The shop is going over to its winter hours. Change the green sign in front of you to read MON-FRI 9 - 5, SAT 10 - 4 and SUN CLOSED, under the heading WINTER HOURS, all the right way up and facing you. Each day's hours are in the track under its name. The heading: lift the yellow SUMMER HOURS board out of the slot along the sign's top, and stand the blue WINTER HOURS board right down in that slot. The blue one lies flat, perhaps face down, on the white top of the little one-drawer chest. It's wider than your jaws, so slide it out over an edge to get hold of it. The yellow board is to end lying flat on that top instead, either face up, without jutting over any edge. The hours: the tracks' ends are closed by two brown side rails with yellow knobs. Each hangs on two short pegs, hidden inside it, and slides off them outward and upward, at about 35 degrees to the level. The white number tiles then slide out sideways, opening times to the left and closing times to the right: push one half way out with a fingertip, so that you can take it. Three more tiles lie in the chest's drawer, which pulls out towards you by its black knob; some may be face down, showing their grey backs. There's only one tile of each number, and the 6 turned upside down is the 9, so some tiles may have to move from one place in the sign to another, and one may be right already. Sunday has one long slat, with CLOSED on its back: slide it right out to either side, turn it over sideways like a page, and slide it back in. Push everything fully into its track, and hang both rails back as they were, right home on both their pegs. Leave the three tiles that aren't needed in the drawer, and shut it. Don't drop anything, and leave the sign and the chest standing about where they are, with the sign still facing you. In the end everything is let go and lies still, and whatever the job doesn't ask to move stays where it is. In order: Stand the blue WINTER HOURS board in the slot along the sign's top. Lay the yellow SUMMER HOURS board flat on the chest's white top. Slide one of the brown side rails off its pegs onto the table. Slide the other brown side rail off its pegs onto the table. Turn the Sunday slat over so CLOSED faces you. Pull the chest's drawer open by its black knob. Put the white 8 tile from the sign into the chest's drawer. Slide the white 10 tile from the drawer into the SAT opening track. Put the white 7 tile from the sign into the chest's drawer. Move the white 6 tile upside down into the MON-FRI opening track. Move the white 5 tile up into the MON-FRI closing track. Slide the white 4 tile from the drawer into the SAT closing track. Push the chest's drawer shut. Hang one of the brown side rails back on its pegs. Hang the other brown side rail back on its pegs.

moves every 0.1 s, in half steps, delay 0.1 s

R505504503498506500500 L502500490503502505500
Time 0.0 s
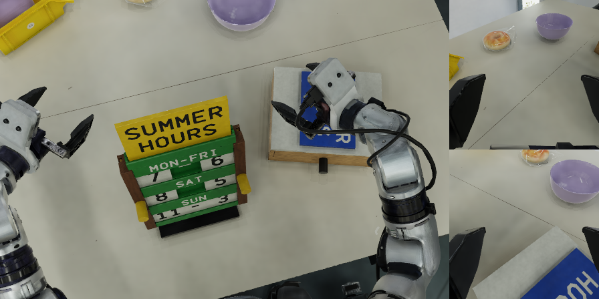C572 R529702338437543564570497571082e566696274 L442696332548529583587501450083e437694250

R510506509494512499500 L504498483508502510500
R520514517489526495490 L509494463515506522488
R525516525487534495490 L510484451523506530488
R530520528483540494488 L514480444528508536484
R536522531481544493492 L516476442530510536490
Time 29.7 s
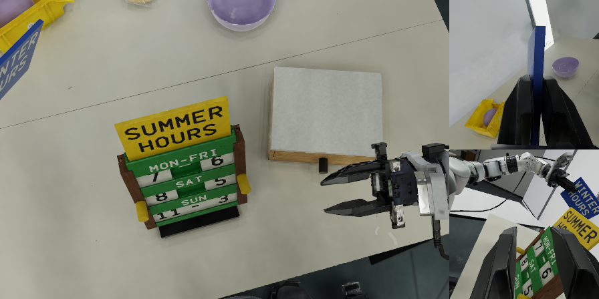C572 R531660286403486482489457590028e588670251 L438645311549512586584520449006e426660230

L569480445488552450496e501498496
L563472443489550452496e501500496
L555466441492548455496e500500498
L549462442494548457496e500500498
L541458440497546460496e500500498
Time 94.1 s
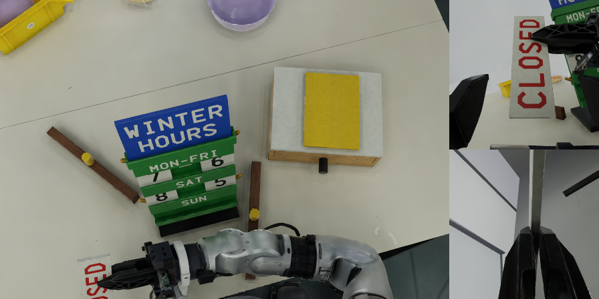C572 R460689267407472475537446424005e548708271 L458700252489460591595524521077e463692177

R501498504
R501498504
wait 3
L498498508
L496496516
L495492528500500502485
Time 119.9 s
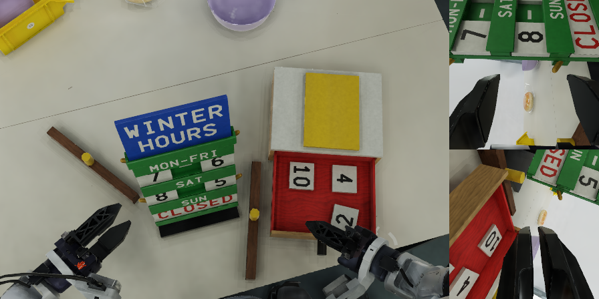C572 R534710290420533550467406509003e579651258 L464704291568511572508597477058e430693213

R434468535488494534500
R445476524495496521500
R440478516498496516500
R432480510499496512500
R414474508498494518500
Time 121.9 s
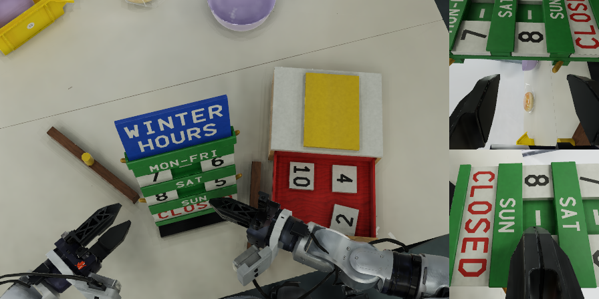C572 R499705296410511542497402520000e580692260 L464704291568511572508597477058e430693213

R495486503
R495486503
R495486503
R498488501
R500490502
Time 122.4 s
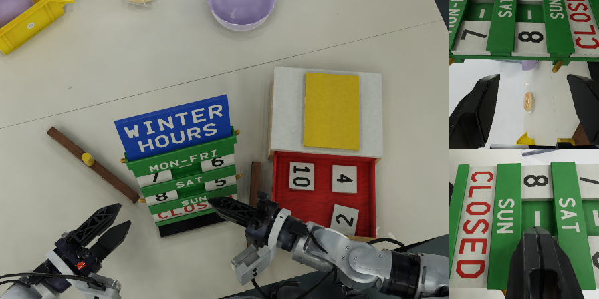C572 R498705296410511542498402520000e580692260 L464704291568511572508597477058e430693213

R500492500
R498496500
hold
hold
hold
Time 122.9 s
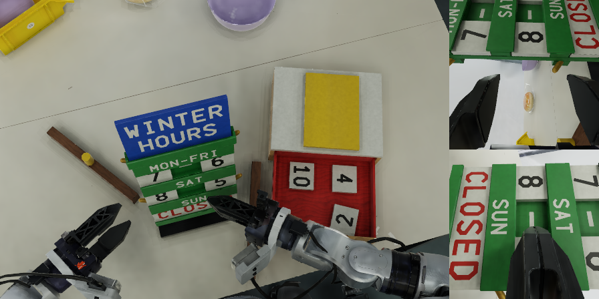C572 R498703296410509542498402519000e579693261 L464704291568511572508597477058e430693213

hold
R491502504
R480504507500498500500
R464508514500496500500
R454512520
R460514519
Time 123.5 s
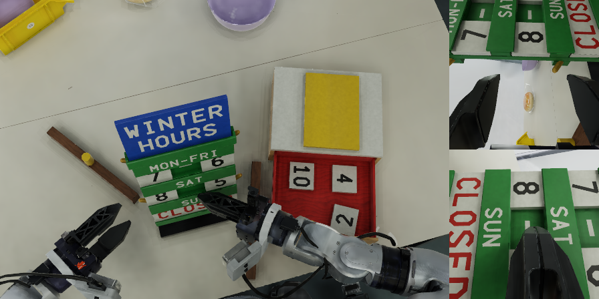C572 R492703298408507540501402518000e576696264 L464704291568511572508597477058e430693213

R475516517
R481514510
R479508503
R474506498
R472504495
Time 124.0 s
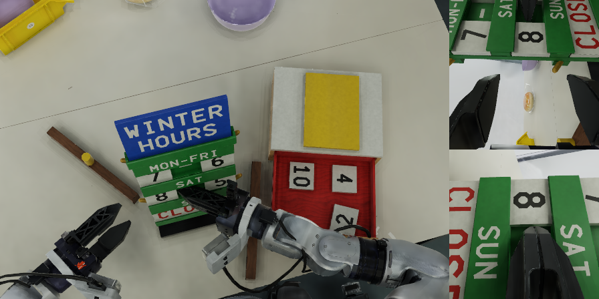C572 R486704299409508540499402519000e569700267 L464704291568511572508597477058e430693213

R470504495
R470504495
R480504497
R492504500
R506502499
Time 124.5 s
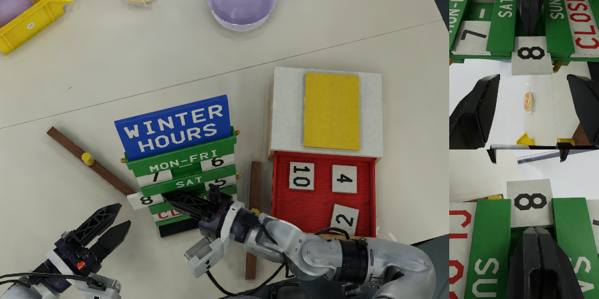C572 R481705298409509540499402519000e565703269 L464704291568511572508597477058e430693213

R514498495
R525496490
R528490486
R526488486
R522488487
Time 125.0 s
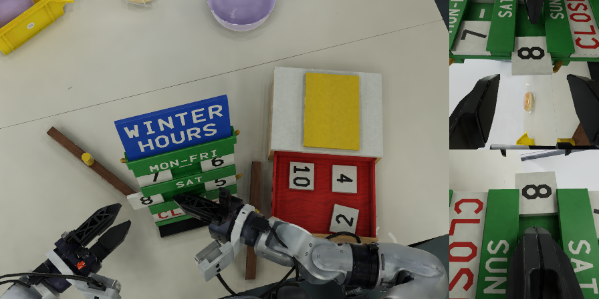C572 R486705297409510541497402519000e569701267 L464704291568511572508597477058e430693213

R513490491
R510492492
R510492494
R514494493
R516494492
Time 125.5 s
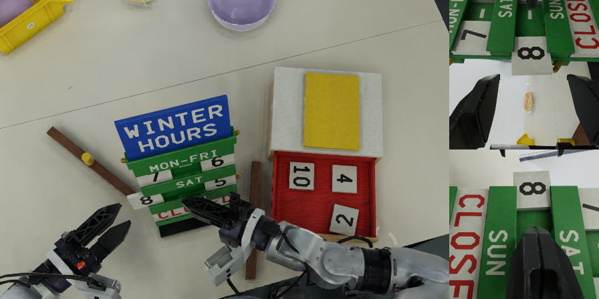C572 R489704295409509541498402518000e572700264 L464704291568511572508597477058e430693213

R514494491
R508494494e508502485
R503496497e502506490
hold
hold
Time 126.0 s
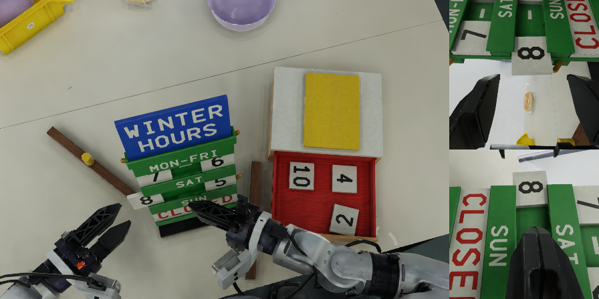C572 R491703294409509540499402519000e574699262 L464704291568511572508597477058e430693213

hold
hold
L506502508
L513502515502500500500
L524506528503500503500
L531512534503500505500
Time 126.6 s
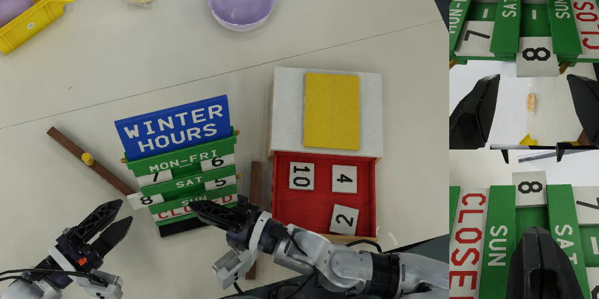C572 R491703294409509540499402519000e574699262 L466703293568509572508598479058e430695215

L528514527
L520516517
L511514507
L507508504
L504506501500500502460
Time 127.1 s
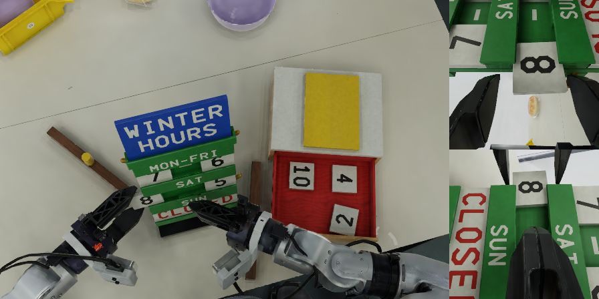C572 R491703294409509540499402519000e574699262 L469704297568510573507598480058e431698218

L504504501500500502460
L504504499500502502460
L504504499500502502460
L504504499500502502460
L504504499500500500460
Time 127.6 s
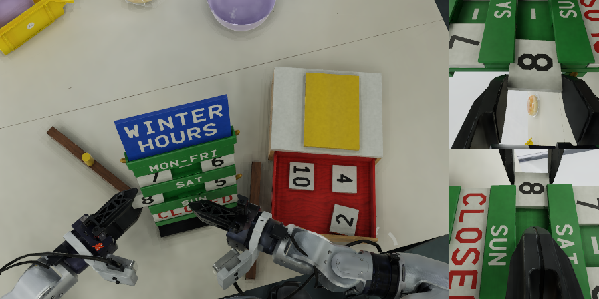C572 R491703294409509540499402519000e574699262 L469705298568510573507598480041e431697218

L495502497
L485502494
L467502490
L453502489
L453502474496500499490
Re498510491 L458504461494498499490
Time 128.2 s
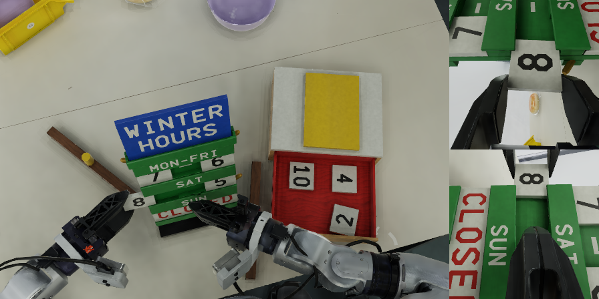C572 R491703294409509540499402519000e574699262 L464704296568510573507598481041e430696216

Re498510491 L474524444484494496490
L487530443482488491490
L498522456483488492490
R493504496497498503514 L499526461482488491490
R488510491493496502507 L498534456478486490490
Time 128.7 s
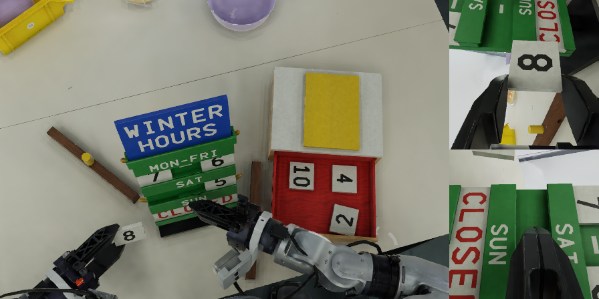C572 R491704294409509540499402519002e573701261 L462713284565520574510593466041e431692206

R486510490493496502500 L497532460479488493490
R471524476483492504508 L497532460477486492490
R455540466474488504511 L496536458471484491490
R445554456466484504521 L494538455466482488490
R445558454462482503516 L492530463468482488490
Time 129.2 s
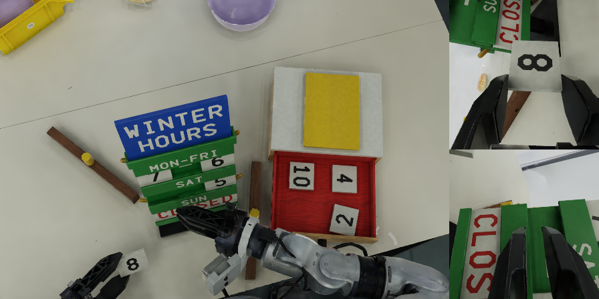C572 R484709290406510534501405530021e569705262 L462723273559533574520583448041e433688198

R460546461471486501509 L491518477475486492490
R466538461469486499515 L490516481473484491490
R469536458466484498513 L488516481467482490490
R474530453458480494519 L486514480462480489490
R485522451455478489513 L484506488460480488490
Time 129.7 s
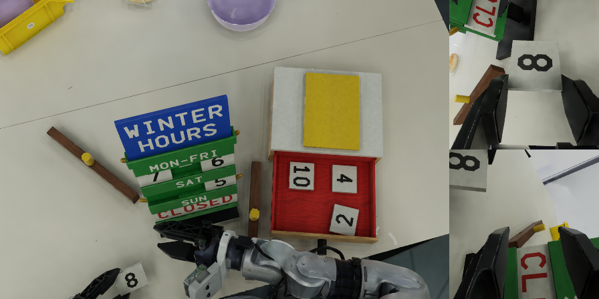C572 R476718283404517521496414551047e563709262 L460728267553547571530568433041e434682195

R493516451457480483514 L485500494466482488490
R493510453460484480508 L486500497470482489490
R493504468474490488500 L488500497481488493490
R493506471481492487500 L492500498491492496490
R494508472483492486500 L494500499497496497490
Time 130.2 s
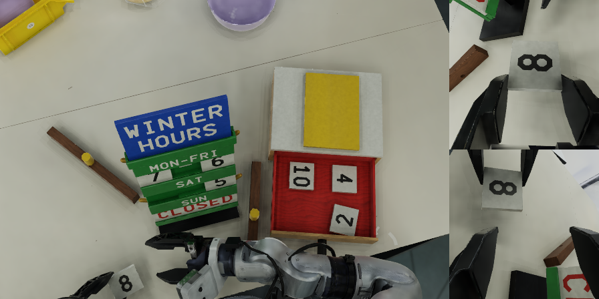C572 R476721276406533506480430568061e560709264 L458728266550556566540553425041e432677195

R493508469481492483500 L497502497
R493508469483494486500 L497502497
R494506474484494488500 L497504497
R494506474486494488500 L497502497
R494506474486494488500 L497502497
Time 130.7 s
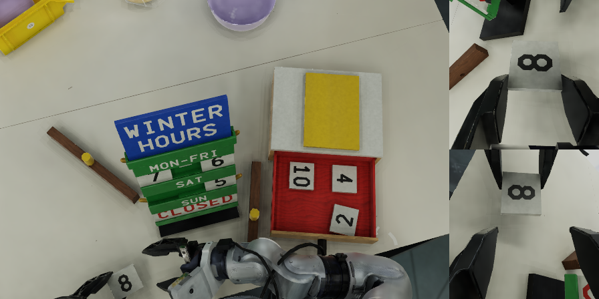C572 R475723273410544500470439574061e557709266 L458728266550556566541552425041e432677195

R494506474486494488500
R495504480491494494500
R497500485495496497500
R497500487
R497498489
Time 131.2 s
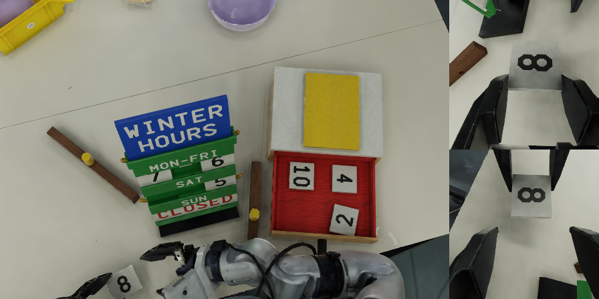C572 R474724271413549497466444576061e554710267 L458728266550556566541552425041e432676195

R495496488
R497496489
R498496491
R499498494
hold
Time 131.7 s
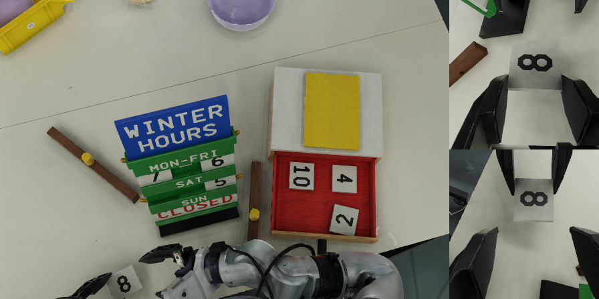C572 R474723270412548495466445576061e554710267 L458728266550556566541552425041e432676195

hold
hold
R494502499498500501500
R488504499497502503500
R476508498497504505500
R473512500497506503500
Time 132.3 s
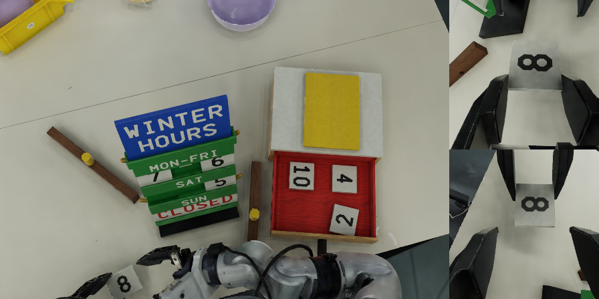C572 R472724269412546495467446577061e552710267 L458728266550556566541552425041e432676195

R473512500497506503500
R485512504
R488510507502504500496
R488508505
R485508503
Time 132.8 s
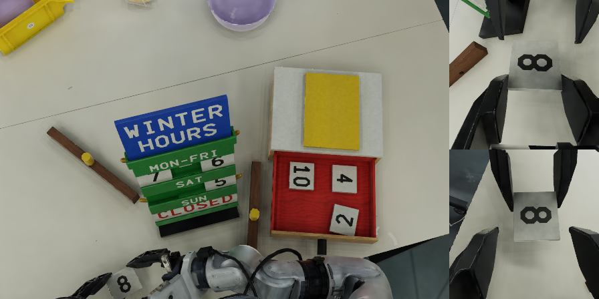C572 R468726268411545495469447579058e549712266 L458728266550556566541552425041e432676195

R489506503
R488506505
R486506505
R488504505
R493504504
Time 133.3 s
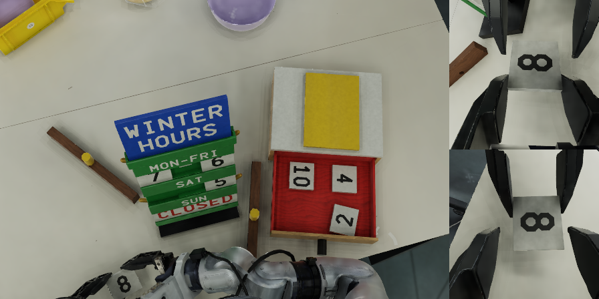C572 R465727267411545495469447579057e547712265 L458728266550556566541552425041e432676195

R497502505
R497500505501502502460
R499498506501502502460
R500500502502500500460
R500500502502500500460
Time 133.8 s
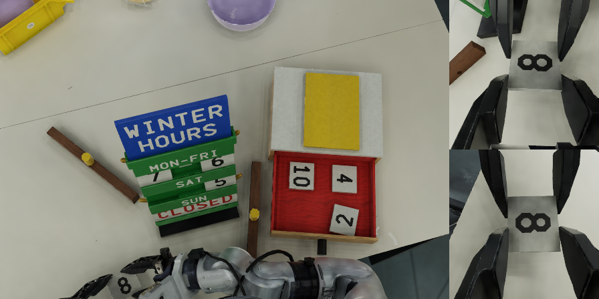C572 R465727268411545496470447579041e547712265 L458728265550557566541551424041e433676195

R500500502502500500460
R500500502502500500460
hold
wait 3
L500500500500500500518
L500500500500500500518
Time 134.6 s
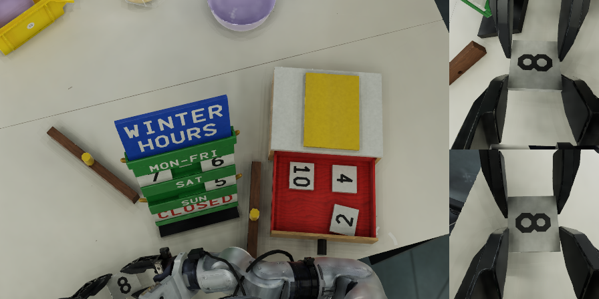C572 R465727268410544496470446578041e547712265 L458728266550557566541551425042e433676195

L500500500500500500516
hold
hold
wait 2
L496494493
L489488487
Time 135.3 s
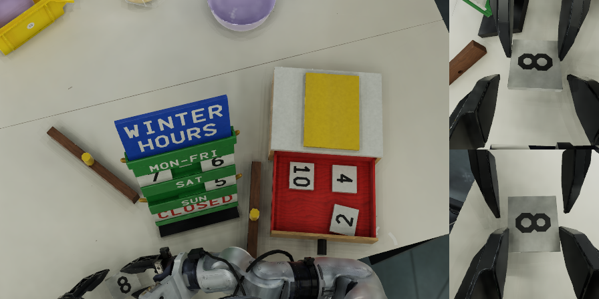C572 R465727268411544496470446578041e547712265 L458728266549556566541552425058e433676194

L481472483506502501500
L477460484510504502500
R510498502498502500490 L482446506523510508500
R519498507497502497490 L487438528535514510500
R543492517493504496490 L492438539542516512500
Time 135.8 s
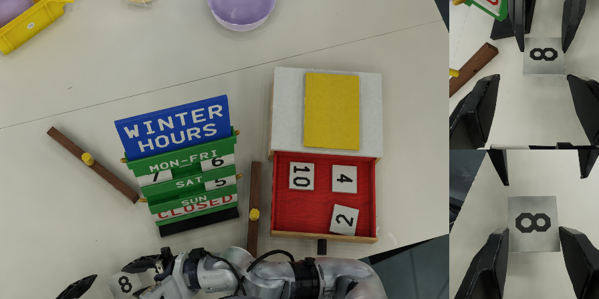C572 R466728269411545497470446579041e549712265 L454719265551551570537561429058e434675192

R564486524489506493490 L495440538542516512500
R576482527485506492490 L496450532536514511500
R574478526485506494490 L495456528531512509500
R574478526487506495490 L496462526527512509500
R575478529487506495490 L496462524527512509500
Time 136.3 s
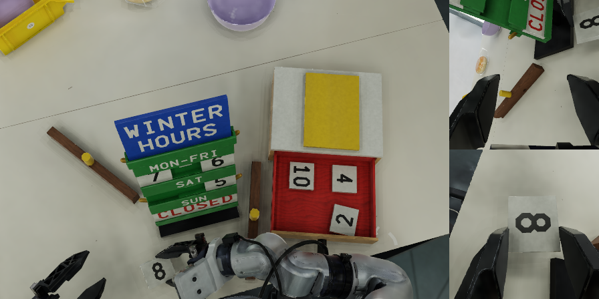C572 R482726274414552497471456585041e560709264 L453707273555534576525581447058e433678195

R574476526489504495490 L496464524527512509500
R575476529489506495490 L496466524525510508500
R549480518492504498490 L497480514515506506500
R549480520492504498490 L497480514515506506500
R558480522490504498490 L498474518519508507500
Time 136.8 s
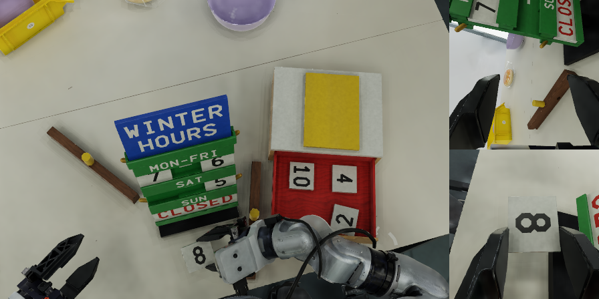C572 R496723279416555496473464589041e572703261 L453700278559523577518590460058e431681199

R577482529489506493490 L496464526524512510500
R552484523493504496490 L496480516515508506500e493516521
R552482525495504497490 L495486513513506505500e496516517
R561482527491504496490 L497486512513506505500
R580482534489508493490 L498480516515508508500
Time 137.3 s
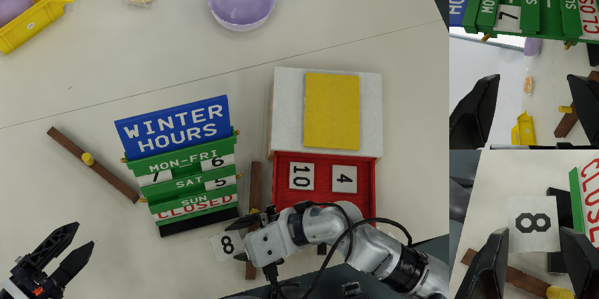C572 R510720283419559495474472592041e578697257 L452693283563514576511596474058e429684204

R554482525492506498490 L498486510509504504500
R555486528493506496490 L497496505
R563490530489506493490
R580492536488510491490
R578498535486510490490
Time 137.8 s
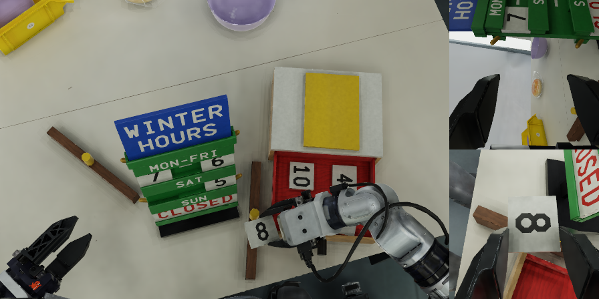C572 R523719288422562493476481595041e582692255 L452692284564511576510597477058e428684206

R570504533486510490490
R558508531488510491490
R549506526490510491490
R540504522491508494490e506474508
R529500515495506497490e506472508
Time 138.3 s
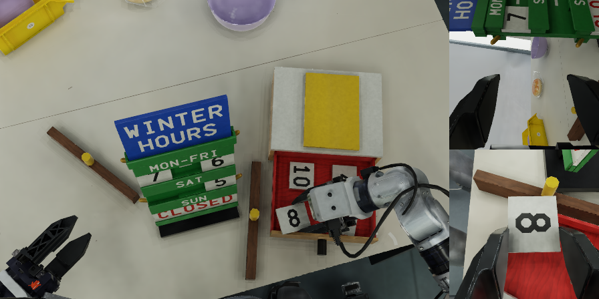C572 R535721293426567491481492598041e584689255 L452692284564512576509597477058e428684206

R522502511495504497490
R518500512
R521502513497504497490
R524502512497504497490
R522502511497504495490e504478507
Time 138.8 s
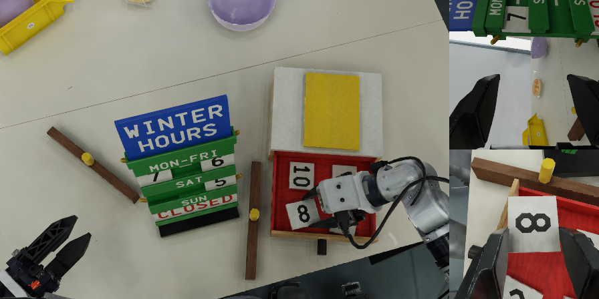C572 R538722294427568490482496598041e584686256 L452692284564512576509597477058e428684206

R522502511497504495490e504474507
R516498510
R510496509
R508494508
R506492508
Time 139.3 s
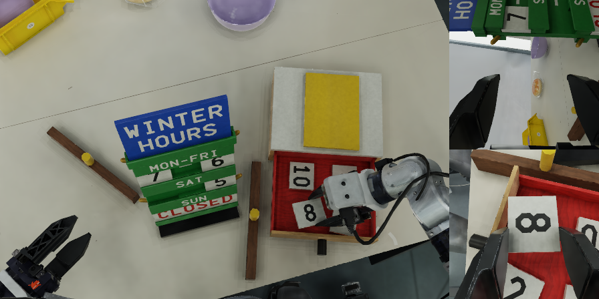C572 R540723294429569489482498598041e584684257 L452692284564512576509597477058e428684206

R506492508
R506494508
R504494507
R502494507
R501496504
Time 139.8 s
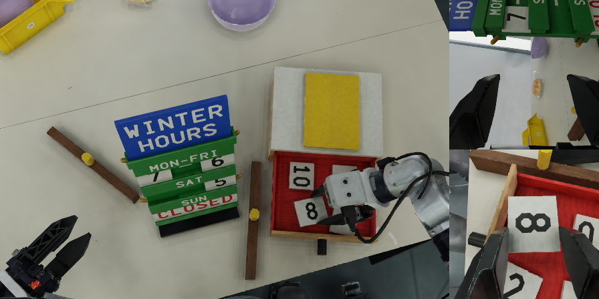C572 R541723295429569490484498599041e584684257 L452692284564512576509597477058e428684206

hold
hold
hold
R498506501
R493512504
R493528504
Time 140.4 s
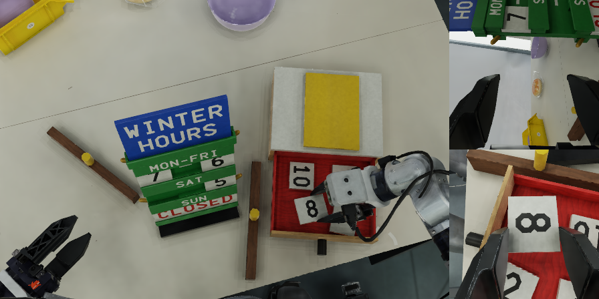C572 R540722296428569491484497599041e584685258 L452692284564512576509597477058e428684206

R493542502
R498546500
R500544500
R500534498e497504503
R499526498e499498504
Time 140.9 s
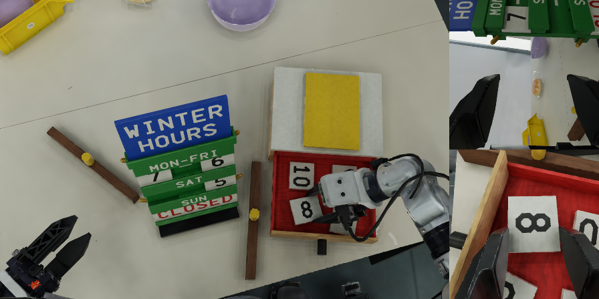C572 R540729297428569490484497599041e583688259 L452692284564512576509597477058e428684206

R499516494498500500514
R497508495498500501509
R499504498498500500507
R499504496
R499504496
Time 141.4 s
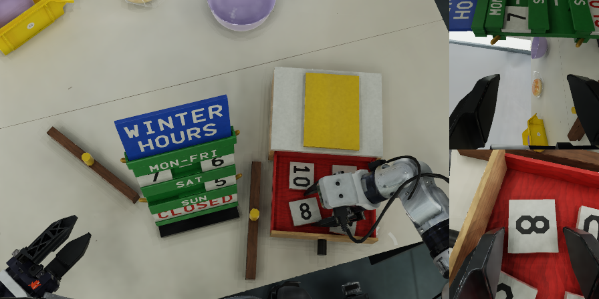C572 R540731297428569490484497599049e582687259 L452692284564512576509597477058e428684206

R499504496
R501494496
R502482499
R506458501
R507438504
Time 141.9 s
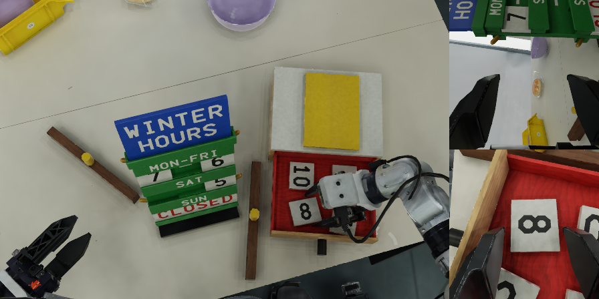C572 R540728297429570490484498599049e583686259 L452692284564512576509597477058e428684206

R518438509505490497500
R529448515510482494500
R545462525515472489500
R560472531518466484500e486480532
R563484530519464480500e484466539
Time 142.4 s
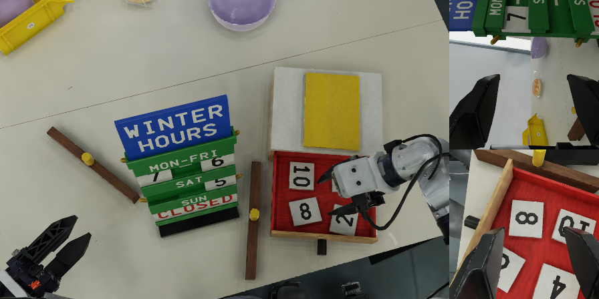C572 R546716302434574486469490595049e582679263 L452692284564512576509597477058e428684206

R563494521518462478500
R546500515515462479505
R536508511513464479505
R522520503511464478500
R512522501512464476500
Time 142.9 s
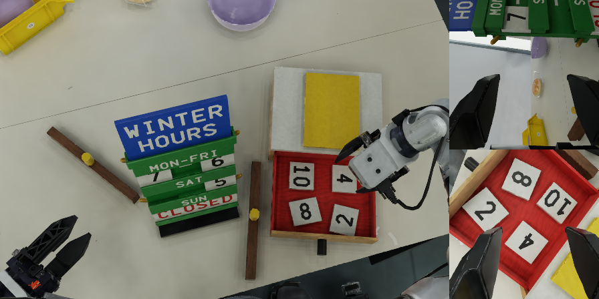C572 R553713308450585482441482579053e578672272 L452692284564512576509597477058e428684206

R489524502516462477500
R476522505518462478500
R466520506520460478500
R463520508520460478500e481484520
R467520508522462479500e479482520
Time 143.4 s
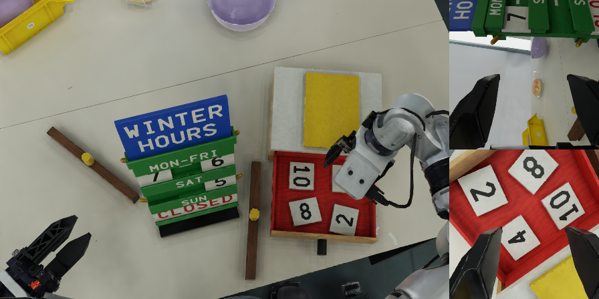C572 R547715310468593483419483556053e574671275 L452692284564512576509597477058e428684206

R472522506520462478500
R475526502517460480500
R475516510519462480500
R483510510514474485500
R487506509513478487500
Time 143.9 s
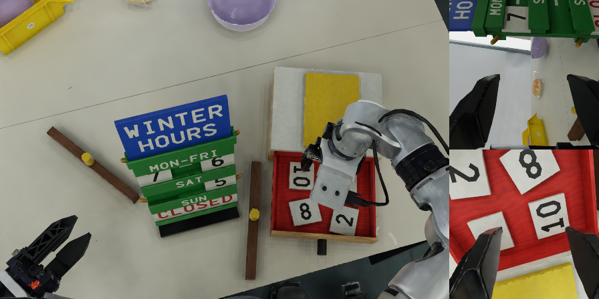C572 R540718311485598489405489530053e570669279 L452692284564512576509597477058e428684206

R487506509513480489500
R483506510515476489500e483486512
R487504511510482492500e485484511
R490506508509482490500
R490510506509480488500
